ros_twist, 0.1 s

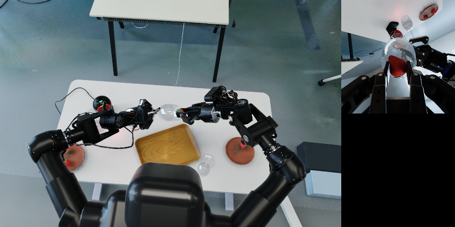R 440 -45 366, 22 80 -56, -81 47 36, 31. L 476 74 280, 56 -49 -67, -82 -17 -55, 10. Camera -41 -29 1293, 45 3 -89, 10 -100 2

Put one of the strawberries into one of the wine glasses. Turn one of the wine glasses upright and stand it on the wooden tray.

right_twist: {linear: {x: 0.000, y: 0.000, z: 0.000}, angular: {x: 0.03, y: 0.05, z: 0.02}}
right_gripper: {position: 0.047}
left_twist: {linear: {x: 0.000, y: 0.000, z: 0.000}, angular: {x: 0.00, y: 0.00, z: 0.00}}
left_gripper: {position: 0.000}
